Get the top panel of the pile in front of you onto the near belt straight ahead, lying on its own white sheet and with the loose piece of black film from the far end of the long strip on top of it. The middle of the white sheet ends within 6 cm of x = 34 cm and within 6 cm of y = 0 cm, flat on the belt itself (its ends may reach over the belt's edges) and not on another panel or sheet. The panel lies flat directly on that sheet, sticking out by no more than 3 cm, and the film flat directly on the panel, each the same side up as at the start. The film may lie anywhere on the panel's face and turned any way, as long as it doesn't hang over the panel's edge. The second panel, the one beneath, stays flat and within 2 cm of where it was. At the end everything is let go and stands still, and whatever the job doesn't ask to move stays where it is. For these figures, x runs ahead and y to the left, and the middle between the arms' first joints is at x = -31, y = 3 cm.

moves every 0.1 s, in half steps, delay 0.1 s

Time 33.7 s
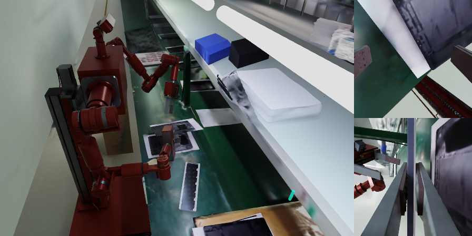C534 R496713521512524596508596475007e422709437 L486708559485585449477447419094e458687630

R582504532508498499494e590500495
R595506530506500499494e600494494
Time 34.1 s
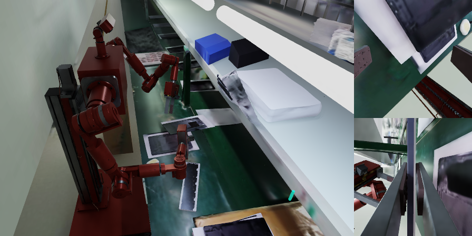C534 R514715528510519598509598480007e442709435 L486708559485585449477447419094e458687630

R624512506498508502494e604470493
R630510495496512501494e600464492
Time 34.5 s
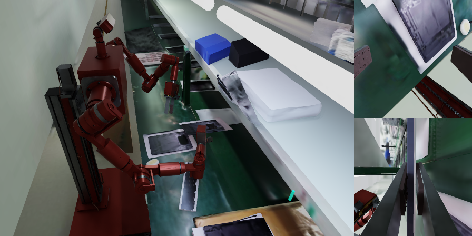C534 R540719529516522596505597477007e464702434 L486708559485585449477447419094e458687630

R622504465492518499494e576456493
R604504463492516499494e562458493
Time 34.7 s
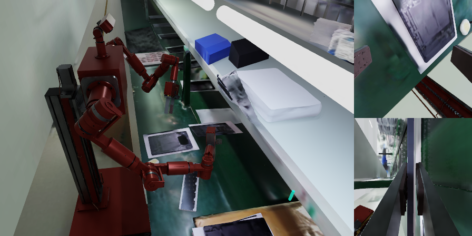C534 R553720526522525594503596474007e472698433 L486708559485585449477447419094e458687630

R586500464492514499494e549464495
R565496469494510499494e535472497
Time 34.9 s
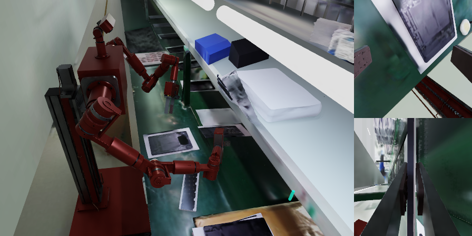C534 R564720522528527592502596471007e478694432 L486708559485585449477447419094e458687630

R539496481498506500494e523482497
R513500494e506494499
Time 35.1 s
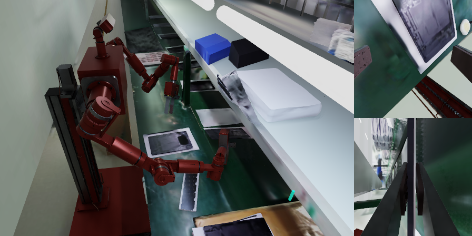C534 R570720519531529591501595469007e481691432 L486708559485585449477447419094e458687630

R502500498
hold
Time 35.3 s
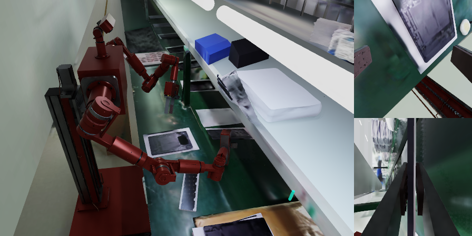C534 R572720518532529590501595469007e482690432 L486708559485585449477447419094e458687630

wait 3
R500510500
R500520500
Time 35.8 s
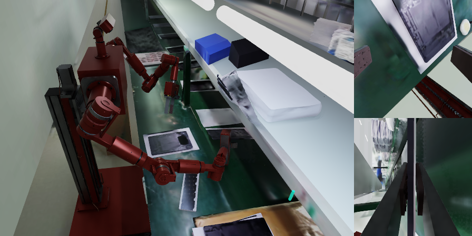C534 R572720518532529590501595469007e482690432 L486708559485585449477447419094e458687630

R500520500
R502516500
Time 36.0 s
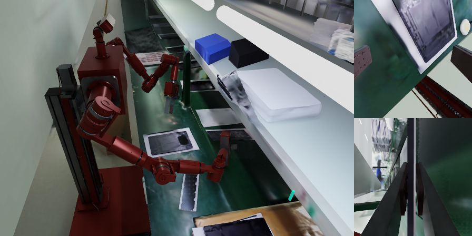C534 R572722518532529590503595469007e482690433 L486708559485585449477447419094e458687630

R500510500496500499518
R500502502494500501518
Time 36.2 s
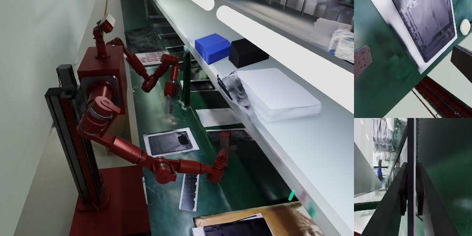C534 R572723518532529590502595469011e483690433 L486708559485585449477447419094e458687630

R500502502492500501525
R500500502492500499517
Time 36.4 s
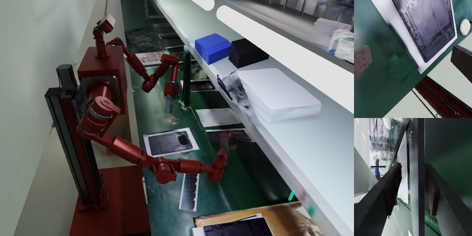C534 R571724519531532590502594466030e483690433 L486708559485585449477447419094e458687630

R500502502492500499523
R499504504492500499518
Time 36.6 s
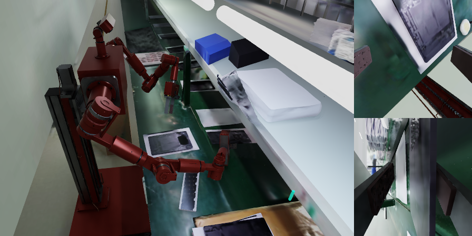C534 R571724519532534589502593464047e483690433 L486708559485585449477447419094e458687630

R499504506494500499523
R501502506494500499518
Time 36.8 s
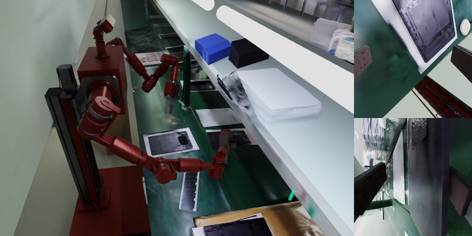C534 R571724519532536588502592461065e483690432 L486708559485585449477447419094e458687630

R501502506492500499522
R499502506492500499517
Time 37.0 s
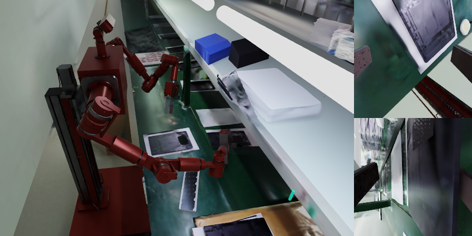C534 R571725520532538587503591459083e483690432 L486708559485585449477447419094e458687630

R499502494496500499505
R499500480
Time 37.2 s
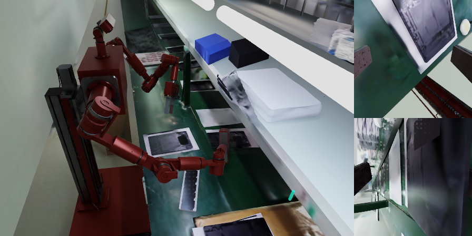C534 R571725520532540586503590456094e483690432 L486708559485585449477447419094e458687630

R500500474
R500502474
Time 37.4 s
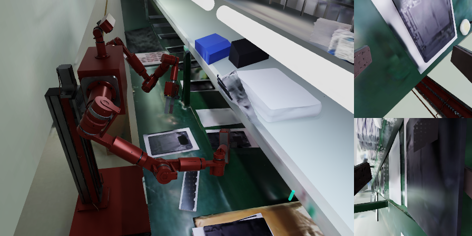C534 R572724518533540586503590456094e483690431 L486708559485585449477447419094e458687630

R500502474
R500500474
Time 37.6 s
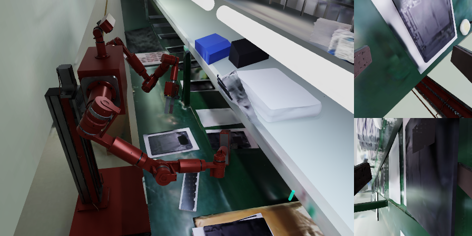C534 R572724515533540586503590456094e483690429 L486708559485585449477447419094e458687630

R500500476
R500498476
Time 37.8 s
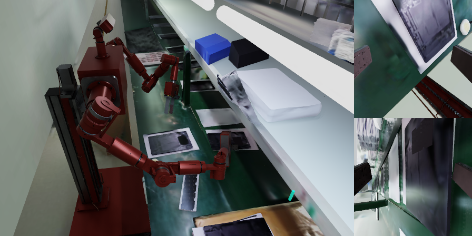C534 R572724512533540586503590457094e482691427 L486708559485585449477447419094e458687630

R499488482
R498480486
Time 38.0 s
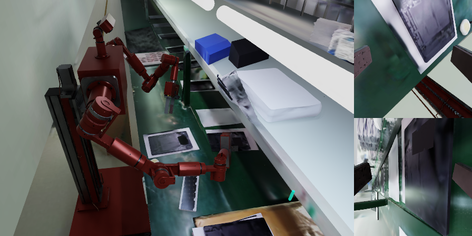C534 R572723510533540586503590457094e482691426 L486708559485585449477447419094e458687630

R500478488
R501478490
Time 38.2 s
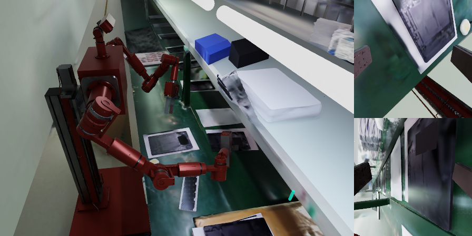C534 R571721509533540586503590457094e482691424 L486708559485585449477447419094e458687630

R501476494
R499476494
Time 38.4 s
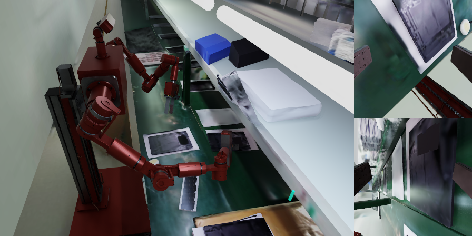C534 R571718508533540586503590457094e482691423 L486708559485585449477447419094e458687630

R499474494
R501474496
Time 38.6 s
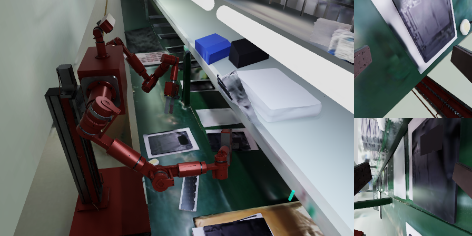C534 R571716507532540586503590457094e482691422 L486708559485585449477447419094e458687630

R500488498
hold
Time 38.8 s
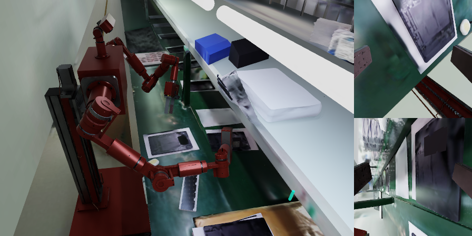C534 R571713507533540586503590457094e482690421 L486708559485585449477447419094e458687630

hold
hold
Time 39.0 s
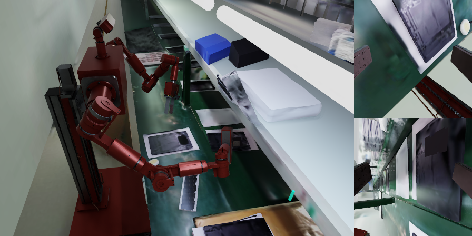C534 R571713507533540586503590457094e482690421 L486708559485585449477447419094e458687630

hold
hold
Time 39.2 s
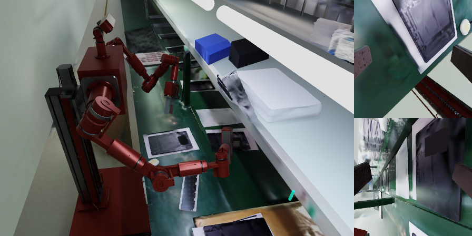C534 R571713507533540586503590457094e482690421 L486708559485585449477447419094e458687630

hold
hold
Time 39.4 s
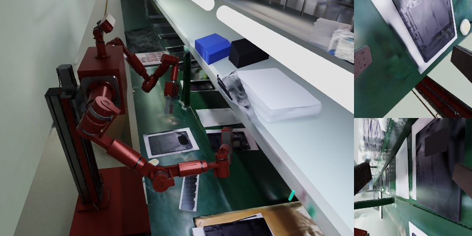C534 R571713507533540586503590457094e482690421 L486708559485585449477447419094e458687630

hold
hold
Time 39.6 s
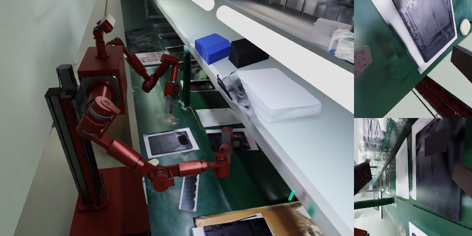C534 R571713507533540586503590457094e482690421 L486708559485585449477447419094e458687630

hold
hold
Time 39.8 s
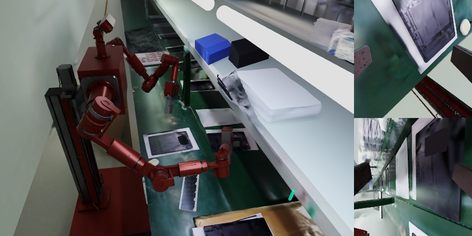C534 R571713507533540586503590457094e482690421 L486708559485585449477447419094e458687630

hold
hold
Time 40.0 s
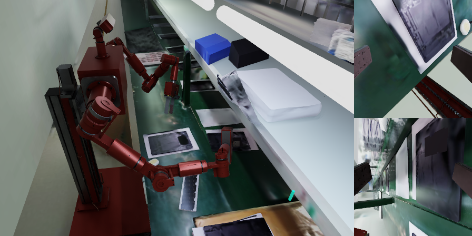C534 R571713507533540586503590457094e482690421 L486708559485585449477447419094e458687630

done
